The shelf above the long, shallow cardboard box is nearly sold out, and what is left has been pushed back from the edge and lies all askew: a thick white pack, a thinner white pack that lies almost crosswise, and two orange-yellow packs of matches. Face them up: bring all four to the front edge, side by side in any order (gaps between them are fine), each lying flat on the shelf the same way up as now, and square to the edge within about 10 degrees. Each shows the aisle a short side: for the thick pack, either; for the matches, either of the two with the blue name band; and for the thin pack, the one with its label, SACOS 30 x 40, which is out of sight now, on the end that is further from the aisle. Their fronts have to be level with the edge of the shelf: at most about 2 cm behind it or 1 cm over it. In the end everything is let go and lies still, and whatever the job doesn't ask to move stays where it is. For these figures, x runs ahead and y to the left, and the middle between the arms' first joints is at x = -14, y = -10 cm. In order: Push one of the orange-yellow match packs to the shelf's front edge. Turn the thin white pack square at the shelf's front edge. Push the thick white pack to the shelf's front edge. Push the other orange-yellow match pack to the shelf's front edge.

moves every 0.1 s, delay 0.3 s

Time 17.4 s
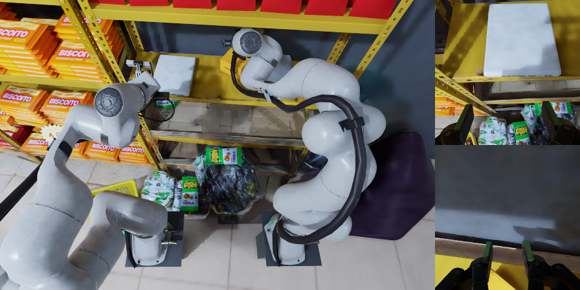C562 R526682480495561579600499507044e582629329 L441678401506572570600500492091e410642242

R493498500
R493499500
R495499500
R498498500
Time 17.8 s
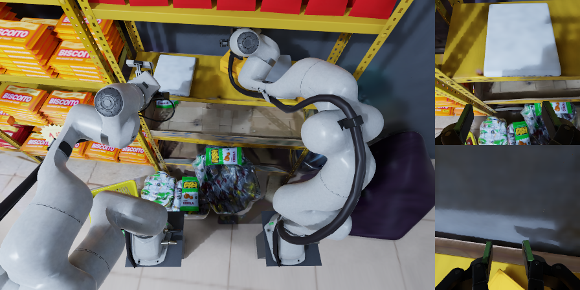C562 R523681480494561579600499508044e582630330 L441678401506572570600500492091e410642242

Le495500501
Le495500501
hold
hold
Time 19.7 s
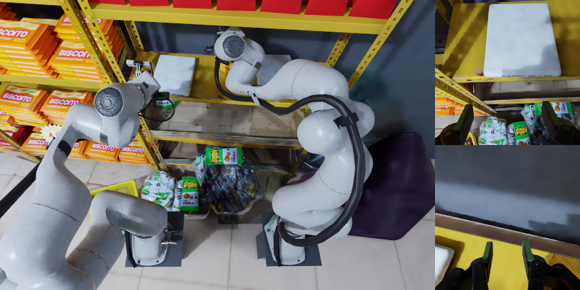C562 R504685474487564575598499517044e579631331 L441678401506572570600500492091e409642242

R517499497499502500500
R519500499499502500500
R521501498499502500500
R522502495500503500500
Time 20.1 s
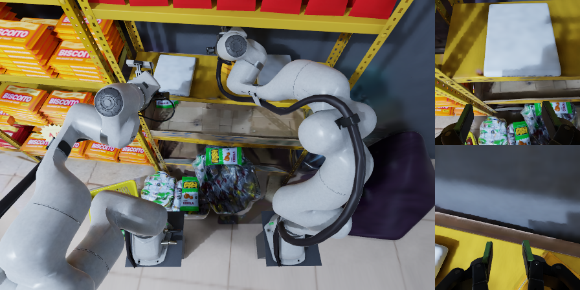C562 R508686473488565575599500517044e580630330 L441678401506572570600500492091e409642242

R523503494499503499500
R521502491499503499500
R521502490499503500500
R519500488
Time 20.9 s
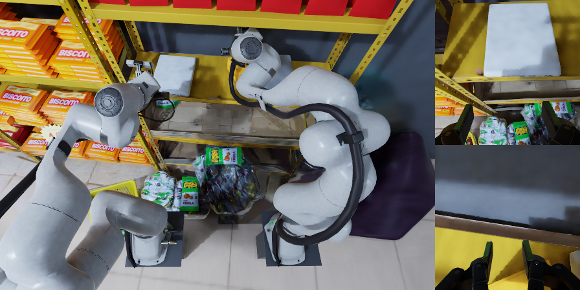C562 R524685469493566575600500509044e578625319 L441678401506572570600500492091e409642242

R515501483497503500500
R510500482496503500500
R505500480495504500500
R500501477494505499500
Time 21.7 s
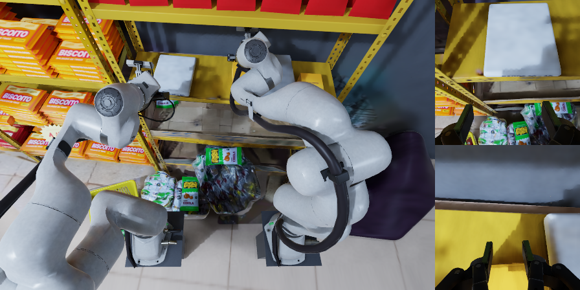C562 R531684455501572570600500499044e567622301 L441678401506572570600500492091e409642242

R498503480495504500500
R500502486496502500500
R500502489497502500500
R500498496500501500500
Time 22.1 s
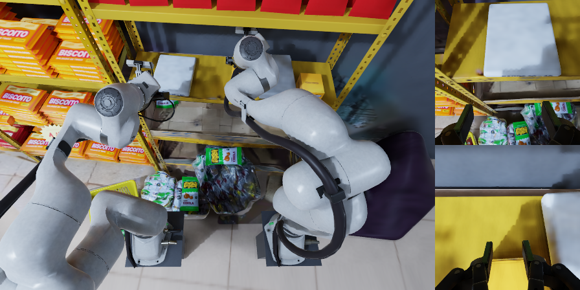C562 R530684447504576565600500493044e564622295 L441678401506572570600500492091e409642242

R500494501504500500500
R502488489505500500500
R505486474504500500500
R503489472
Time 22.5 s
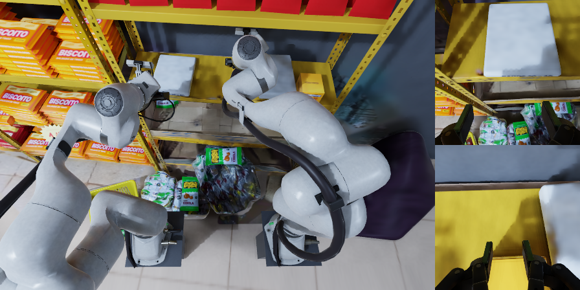C562 R530683444506577564600500492044e562623291 L441678401506572570600500492091e409642242

R503495471500500500517
R506500472500500500517
R506496463501500500513
R504498459501500500519
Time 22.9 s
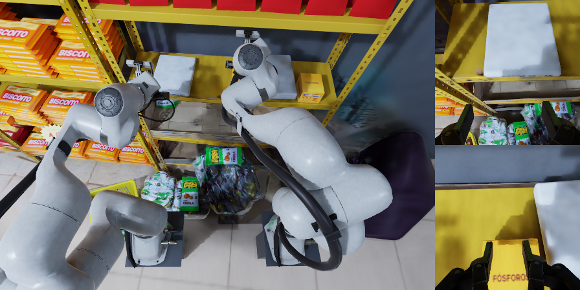C562 R530678436506574567600499491046e560624279 L441678401506572570600500492091e409642242

R505501462500500501515
R506501464501500501515
R503500476500499500506
R503501474500500500514
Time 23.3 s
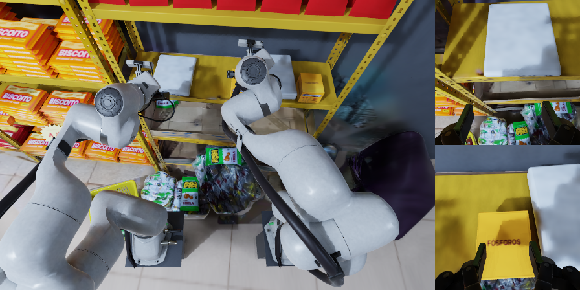C562 R531677422507573568600499491066e560628265 L441678401506572570600500492091e409642242

R504502474500500501514
R505501469501500500513
R503501472
R503502482
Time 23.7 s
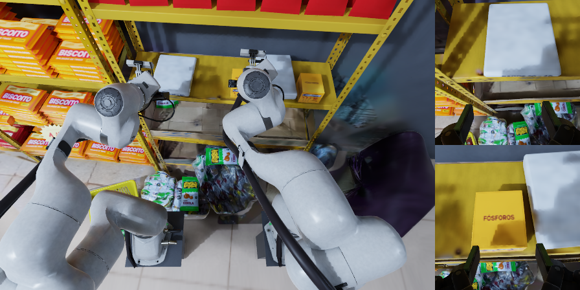C562 R532678411507572569600499491083e562632254 L441678401506572570600500492091e409642242

R503501486
R501501486
R501501488
R501501491
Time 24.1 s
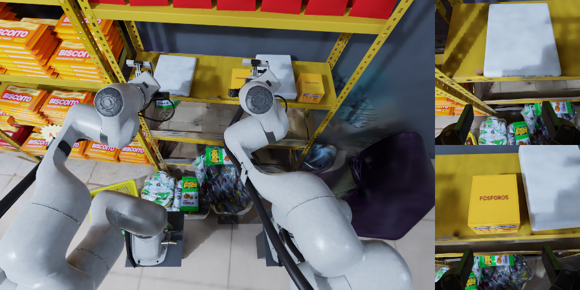C562 R533678402507572569600499491091e564638244 L441678401506572570600500492091e409642242

R502501492
R501500491
R501501490
R501501493
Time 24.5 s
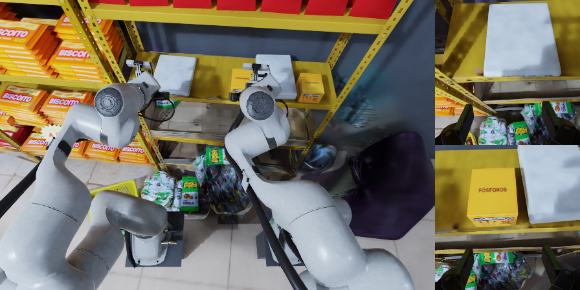C562 R533678398507572569600499491091e566641241 L441678401506572570600500492091e409642242

R501501496
hold
hold
hold
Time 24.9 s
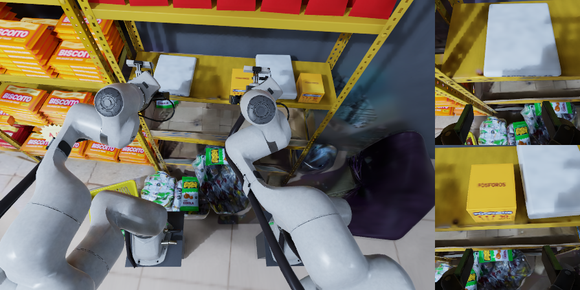C562 R534678395507572569600499491091e567642238 L441678401506572570600500492091e409642242

hold
hold
hold
hold
hold
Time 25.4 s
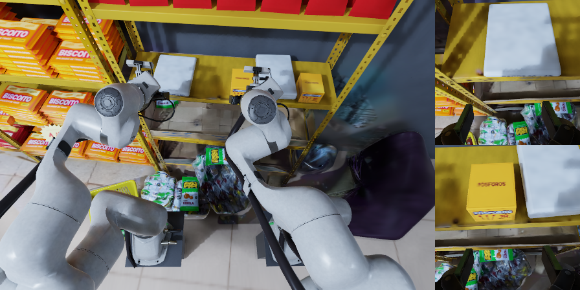C562 R534678395507572569600499491091e567642238 L441678401506572570600500492091e409642242

hold
hold
hold
hold
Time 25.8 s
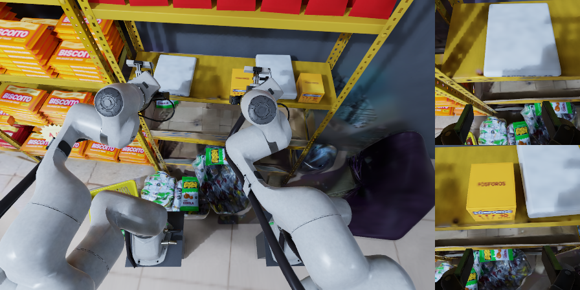C562 R534678395507572569600499491091e567643238 L441678401506572570600500492091e409642242

hold
hold
hold
hold
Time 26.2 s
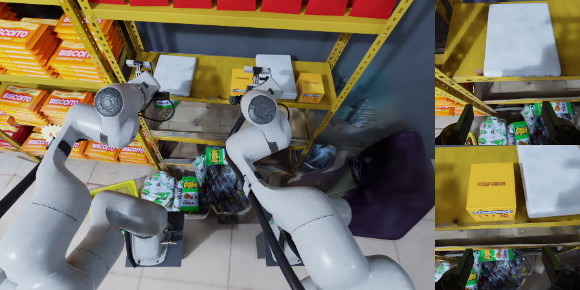C562 R534678395507572569600499491091e567643238 L441678401506572570600500492091e409642242

done
